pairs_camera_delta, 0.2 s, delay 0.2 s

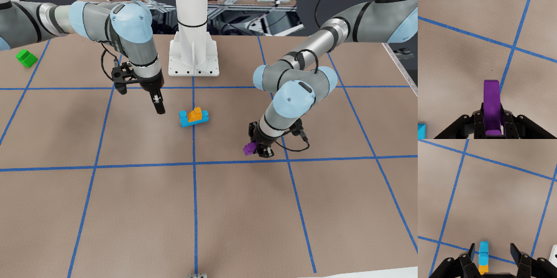R -184 -130 652, -6 40 91, -31 -88 37, 76. L 174 33 666, -5 41 91, 34 86 -37, 32. Camera 703, 5 -41 -91

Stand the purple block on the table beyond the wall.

R: position x=+0 y=+0 z=+0 rotation rx=-0.1 ry=+0.0 rz=+0.0 grip=+1 | L: position x=-175 y=+18 z=+42 rotation rx=+0.0 ry=-0.1 rz=+0.0 grip=-17
